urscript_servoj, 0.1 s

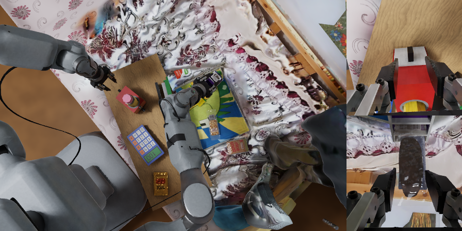R joints 19 80 -84 71 -57 -3 -53, 702 22 175, 77 3 -64, -5 100 -1, 38. L joints 102 37 -33 -118 120 -15 -25, 340 267 198, 7 -30 -95, 98 21 0, 34. Camera 438 -45 1390, 2 5 -100, 78 -63 -1
servoj([0.3348, 1.3967, -1.4618, 1.2434, -0.9876, -0.0496, -0.9250]) # right
rq_move(159) # right
servoj([1.7739, 0.6421, -0.5726, -2.0525, 2.0936, -0.2607, -0.4373]) # left
rq_move(170) # left

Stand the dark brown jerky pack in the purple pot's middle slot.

servoj([0.2857, 1.3960, -1.4206, 1.2177, -1.0407, -0.0316, -0.9284]) # right
rq_move(255) # right
